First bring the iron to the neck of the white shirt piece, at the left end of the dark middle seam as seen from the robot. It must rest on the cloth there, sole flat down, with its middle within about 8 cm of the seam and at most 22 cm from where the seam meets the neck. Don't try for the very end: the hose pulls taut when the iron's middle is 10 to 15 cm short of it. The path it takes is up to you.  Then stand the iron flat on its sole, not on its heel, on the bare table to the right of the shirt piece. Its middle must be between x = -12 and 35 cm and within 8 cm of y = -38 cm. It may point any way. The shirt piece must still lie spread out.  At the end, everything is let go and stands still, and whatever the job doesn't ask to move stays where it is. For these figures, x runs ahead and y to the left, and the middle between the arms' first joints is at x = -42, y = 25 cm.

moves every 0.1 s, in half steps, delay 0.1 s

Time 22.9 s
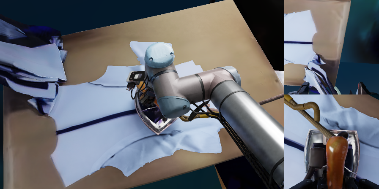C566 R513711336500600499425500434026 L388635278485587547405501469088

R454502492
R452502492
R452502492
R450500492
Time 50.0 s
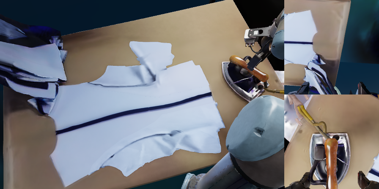C566 R614703372499600499425499434088 L388635278485587547405501469088

hold
hold
hold
hold
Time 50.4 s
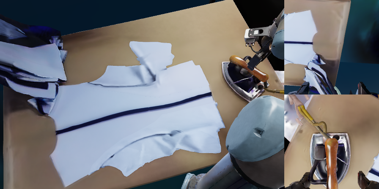C566 R614702373499600499425499434088 L388635278485587547405501469088

hold
hold
hold
hold
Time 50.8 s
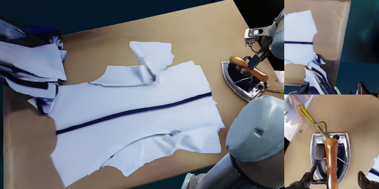C566 R614702373500600499425499434088 L388635278485587547405501469088

hold
hold
hold
hold
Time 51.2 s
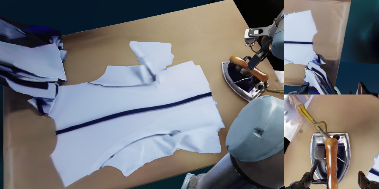C566 R614702373500600499425499434088 L388635278485587547405501469088

done
